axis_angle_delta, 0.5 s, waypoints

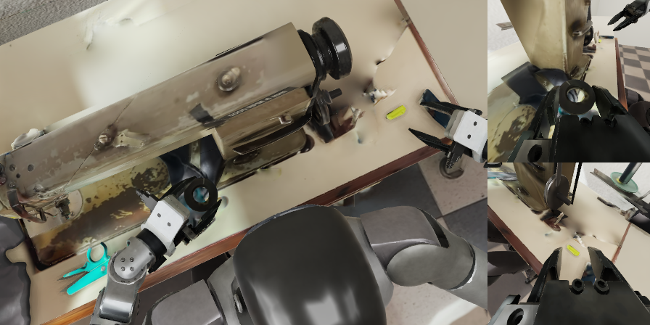R 150 -300 65, 70 51 -50, 68 -69 26, 40. L 169 66 43, 41 -85 -33, -90 -43 -2, 50. Camera 30 52 912, 18 -7 -98, -36 -93 0

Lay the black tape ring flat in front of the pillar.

right position: 0.0 0.0 0.0; rotation: 0.42 0.56 -0.72 0.1; gripper: 4.1
left position: -2.6 -10.8 -1.0; rotation: 0.58 0.39 -0.72 8.8; gripper: 0.7
